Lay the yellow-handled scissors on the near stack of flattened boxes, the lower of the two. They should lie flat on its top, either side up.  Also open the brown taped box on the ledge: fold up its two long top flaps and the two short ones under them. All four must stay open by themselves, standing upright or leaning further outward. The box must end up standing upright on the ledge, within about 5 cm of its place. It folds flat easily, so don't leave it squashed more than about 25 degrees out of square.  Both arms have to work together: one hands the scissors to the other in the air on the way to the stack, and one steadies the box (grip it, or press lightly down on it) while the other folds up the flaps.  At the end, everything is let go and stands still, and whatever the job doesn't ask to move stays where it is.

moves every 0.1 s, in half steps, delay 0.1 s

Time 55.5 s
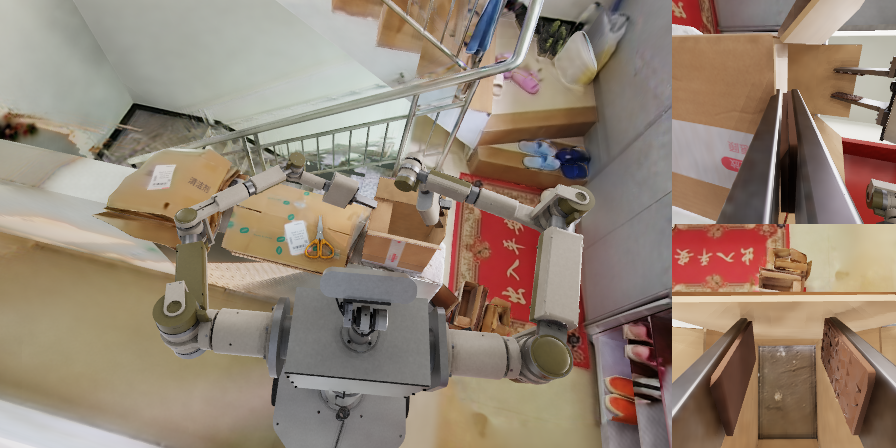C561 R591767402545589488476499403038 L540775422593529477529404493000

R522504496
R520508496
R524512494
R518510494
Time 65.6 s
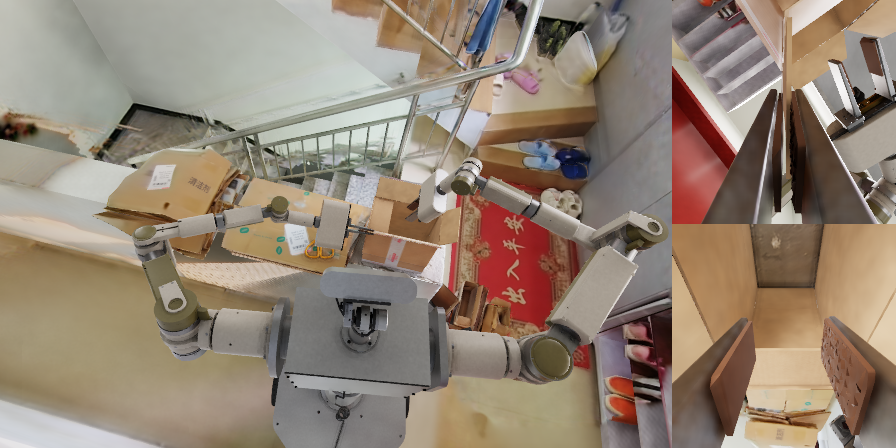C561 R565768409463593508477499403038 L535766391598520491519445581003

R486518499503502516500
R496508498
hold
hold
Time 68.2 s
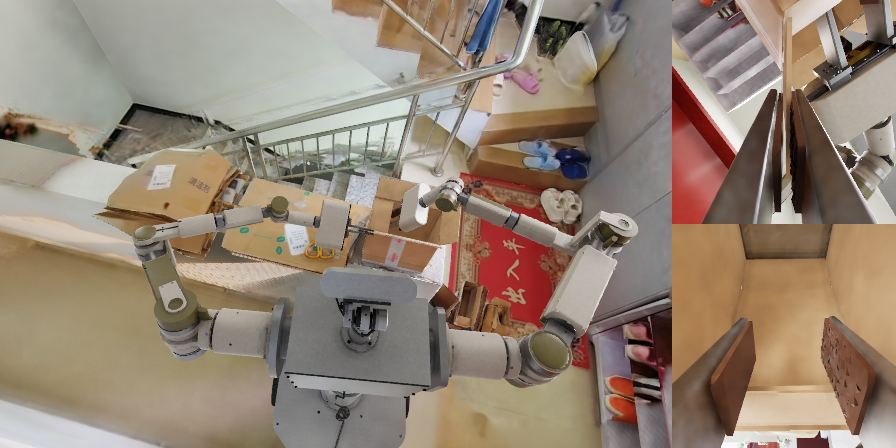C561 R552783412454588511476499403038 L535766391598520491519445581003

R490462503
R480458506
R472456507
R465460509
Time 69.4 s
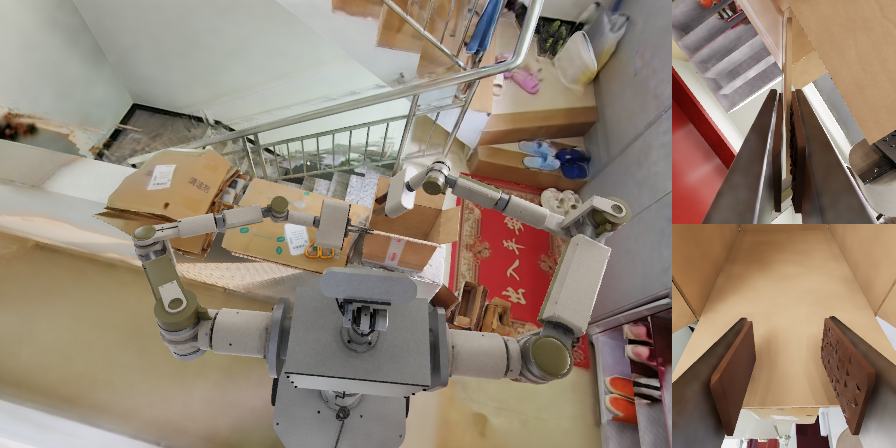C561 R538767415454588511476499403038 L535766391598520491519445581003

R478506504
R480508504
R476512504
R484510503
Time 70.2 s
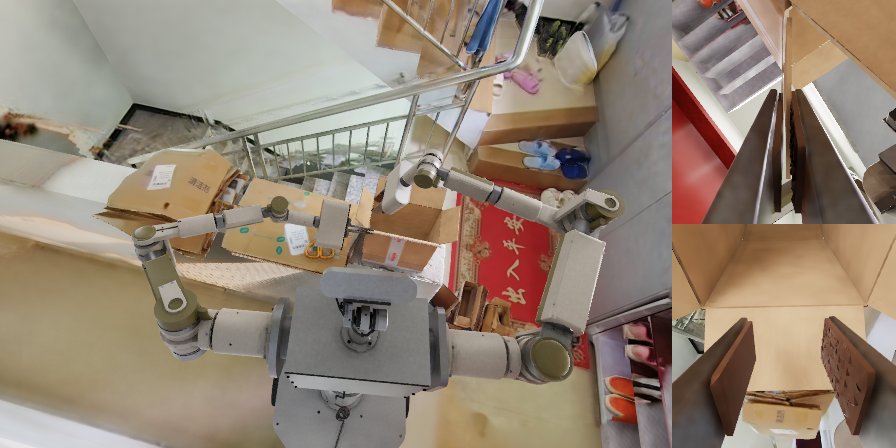C561 R539761414464593508477499403038 L535766391598520491519445581003

R583444484496500476500
R583444484496500476500
R583442482496500478500
R583444482496500476500
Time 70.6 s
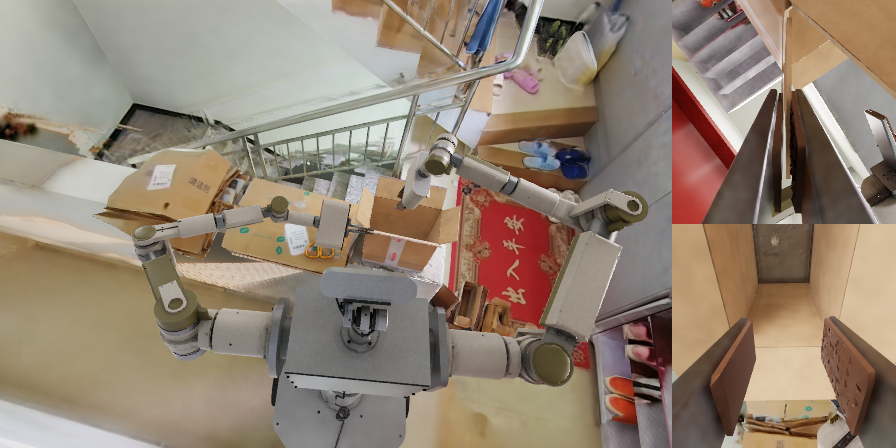C561 R558750410482598504477499403038 L535766391598520491519445581003

R583444482496500476500
R583444482496500478500
R545468492497500488500
R508492501
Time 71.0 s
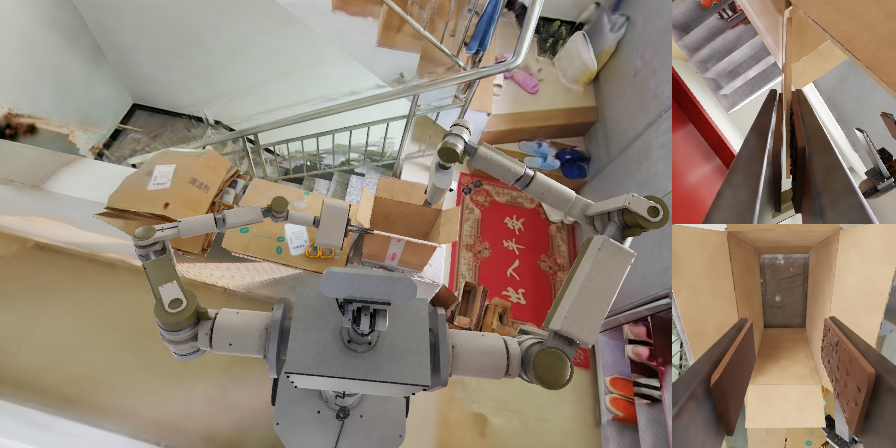C561 R575739406499600500477500403038 L535766391598520491519445581003

hold
hold
hold
L500500500500500500537
L500500500500500500537
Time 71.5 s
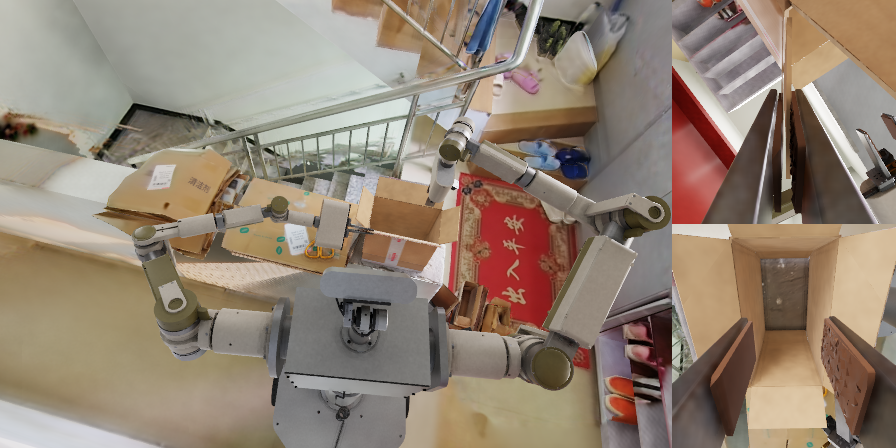C561 R576738406499600500477500403038 L535766391598520491519445581012

L500500500500500500517
hold
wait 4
L475476490
L450452479
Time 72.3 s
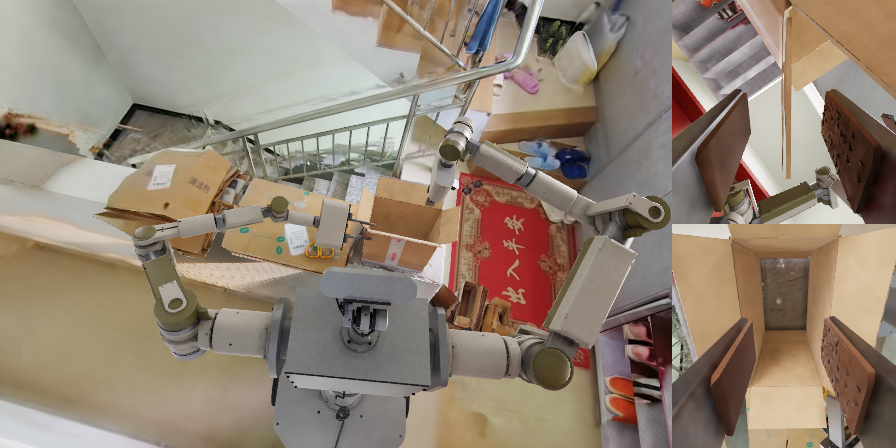C561 R576738406499600500477500403038 L534766390597520491519445581039

L435442494
L428438507
L425436517
L424436521
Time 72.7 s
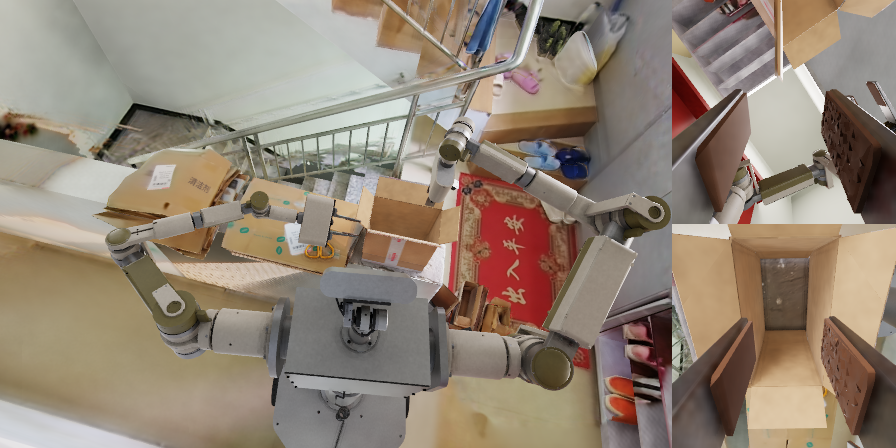C561 R576738406499600500477500403038 L520753389597520490519445581039

L457464516
L489492509
hold
hold
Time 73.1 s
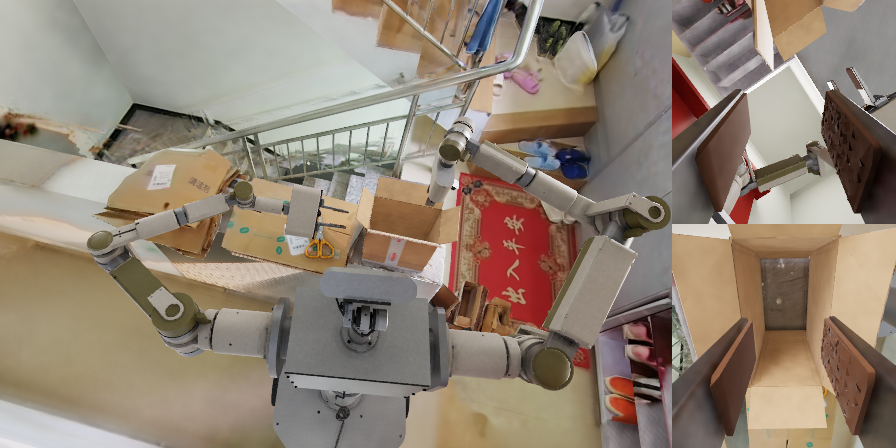C561 R576738406499600500477500403038 L513746391598520491519444581039

hold
hold
hold
hold
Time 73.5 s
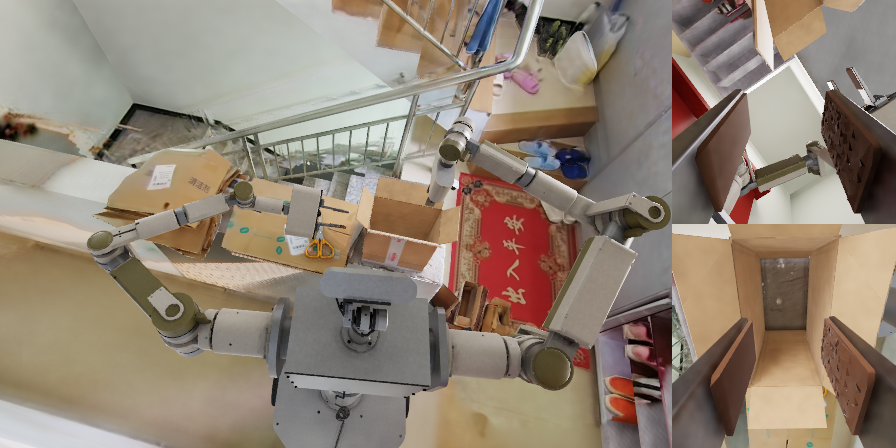C561 R576738406499600500477500403038 L513746391598520491519444581039

hold
hold
hold
hold
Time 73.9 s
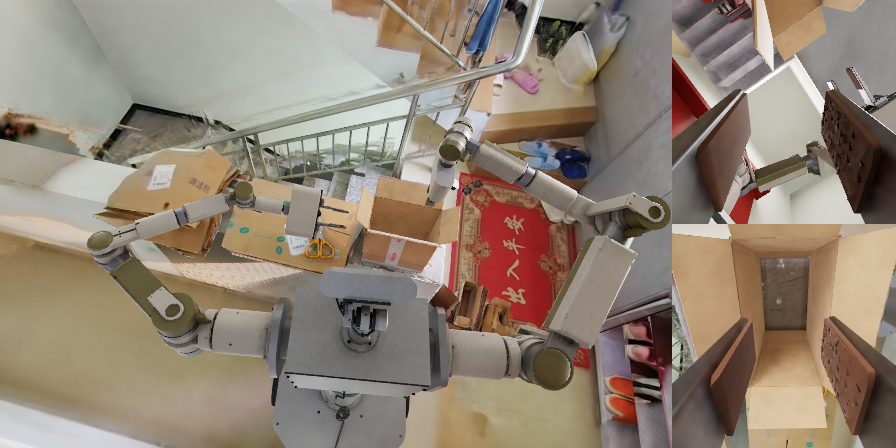C561 R576738406499600500477500403038 L513746391598520491519444581039

hold
hold
hold
hold
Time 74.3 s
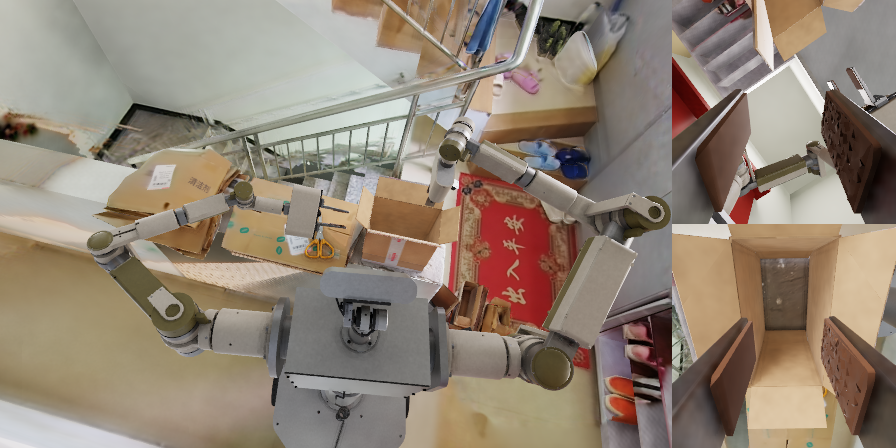C561 R576738406499600500477500403038 L513746391598520491519444581039

done
